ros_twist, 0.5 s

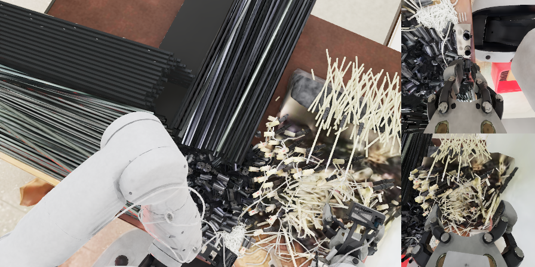R 461 -241 248, 81 13 -57, 18 -98 3, 120. L 182 32 102, 0 -14 -99, -100 -2 1, 16. Camera 224 31 1216, 20 14 -97, 56 -83 0

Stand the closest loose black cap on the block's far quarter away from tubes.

right_twist: {linear: {x: 0.000, y: 0.000, z: 0.000}, angular: {x: 0.00, y: 0.00, z: 0.00}}
right_gripper: {position: 0.120}
left_twist: {linear: {x: 0.021, y: -0.031, z: 0.010}, angular: {x: 0.00, y: -0.01, z: -0.72}}
left_gripper: {position: 0.010}
